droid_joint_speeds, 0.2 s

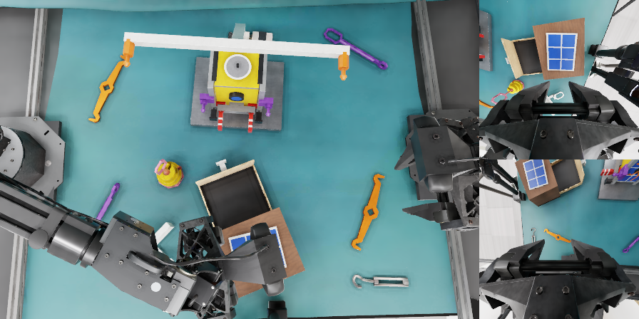R joints 26 -44 45 -4 64 29, -86 -265 214, -13 41 -90, 99 1 -14, 63. L joints -28 19 -7 8 70 -44, -200 33 146, 6 -19 -98, -97 -23 -1, 45. Camera -150 0 778, 20 -1 -98, -2 -100 0

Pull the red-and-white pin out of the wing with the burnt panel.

[0.00, 0.00, 0.00, 0.00, 0.00, 0.00, 0.00, 0.01, 0.01, -0.03, -0.03, 0.01, 0.05, 0.28]
